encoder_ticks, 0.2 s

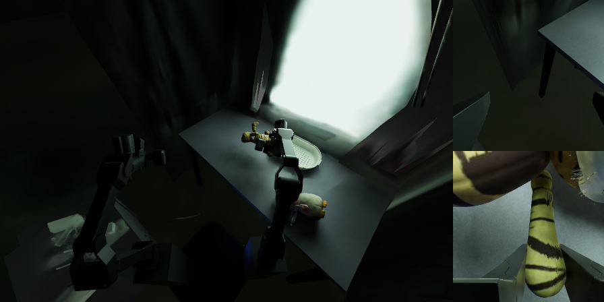R joints -13 118 102 -55 -6 9, 465 -336 117, 34 3 -94, -33 -93 -14, 20. L joints 0 70 74 -44 -1 0, 355 253 290, 76 2 -65, 1 -100 -1, 86. Camera -117 -59 871, 63 -4 -77, -6 -100 0
1904,3389,3205,1426,1980,2148,20,2049,2849,2892,1548,2037,2052,86

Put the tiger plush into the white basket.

1877,3409,3238,1429,2026,2288,0,2049,2849,2892,1548,2037,2052,86
